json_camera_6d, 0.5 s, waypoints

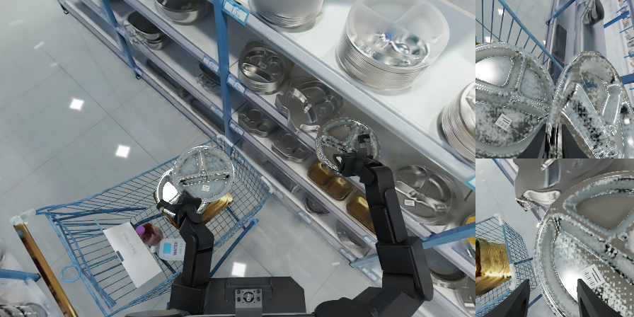R 349 -7 1075, -35 -35 87, 94 -8 34, 41. L -191 129 1142, -26 -52 82, 43 -82 -38, 11. Camera 1067, 0 -41 -91
{"right": {"position": [0.349, -0.007, 1.075], "rotation": [0.047, -0.933, -0.358, 0.936, -0.084, 0.343], "gripper": 0.041}, "left": {"position": [-0.191, 0.129, 1.142], "rotation": [-0.863, -0.256, -0.435, 0.434, -0.816, -0.381], "gripper": 0.011}}

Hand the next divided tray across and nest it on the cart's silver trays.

{"right": {"position": [0.465, -0.025, 1.089], "rotation": [-0.056, -0.903, -0.425, 0.986, -0.117, 0.118], "gripper": 0.042}, "left": {"position": [-0.247, 0.160, 1.194], "rotation": [-0.847, 0.021, -0.531, 0.192, -0.920, -0.342], "gripper": 0.000}}
